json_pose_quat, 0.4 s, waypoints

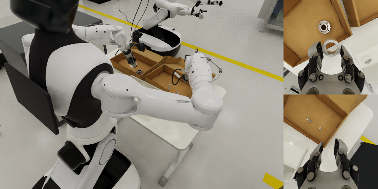R 528 -288 175, 46 25 -85, 47 -88 0, 33. L 523 133 120, 28 -19 -94, -56 -83 0, 52. Camera -307 -582 879, 57 44 -69, 61 -79 0
{"right": {"position": [0.528, -0.288, 0.175], "rotation": [0.068, -0.933, -0.235, -0.266], "gripper": 0.033}, "left": {"position": [0.523, 0.133, 0.120], "rotation": [0.052, 0.941, -0.291, 0.167], "gripper": 0.052}}

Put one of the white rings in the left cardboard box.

{"right": {"position": [0.528, -0.288, 0.174], "rotation": [0.068, -0.933, -0.234, -0.266], "gripper": 0.034}, "left": {"position": [0.579, 0.197, 0.066], "rotation": [0.038, 0.962, -0.211, 0.171], "gripper": 0.012}}
